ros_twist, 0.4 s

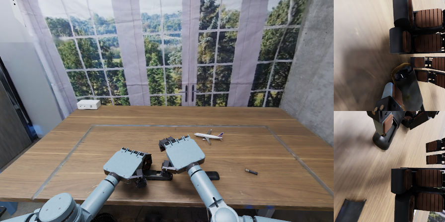R 500 -5 58, 21 10 -97, -98 1 -21, 88, tips -74 -61 117, -99 -161 117, -75 -174 114, -14 -82 62, 5 -92 53. L 484 98 8, 8 -12 -99, 100 -1 8, 38, tips -72 78 104, -80 134 114, -53 134 111, -12 82 61, 8 92 52. Base. Camera 50 0 526, 88 1 -47, 1 -100 0

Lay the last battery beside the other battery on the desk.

right_twist: {linear: {x: -0.034, y: 0.028, z: -0.044}, angular: {x: -0.05, y: -0.14, z: 0.00}}
right_gripper: {position: 0.090}
right_thumb: {thumb_x: 0.000, thumb_y: 0.000, thumb_z: 0.000}
right_index: {index_x: 0.000, index_y: 0.000, index_z: 0.000}
right_middle: {middle_x: 0.000, middle_y: 0.000, middle_z: 0.000}
right_ring: {ring_x: 0.000, ring_y: 0.000, ring_z: 0.000}
right_little: {little_x: 0.000, little_y: 0.000, little_z: 0.000}
left_twist: {linear: {x: 0.000, y: 0.000, z: 0.000}, angular: {x: 0.00, y: 0.00, z: 0.00}}
left_gripper: {position: 0.004}
left_thumb: {thumb_x: 0.000, thumb_y: 0.000, thumb_z: 0.000}
left_index: {index_x: 0.000, index_y: 0.000, index_z: 0.000}
left_middle: {middle_x: 0.000, middle_y: 0.000, middle_z: 0.000}
left_ring: {ring_x: 0.000, ring_y: 0.000, ring_z: 0.000}
left_little: {little_x: 0.000, little_y: 0.000, little_z: 0.000}
cmd_vel: {linear: {x: 0.000, y: 0.000}, angular: {z: 0.000}}
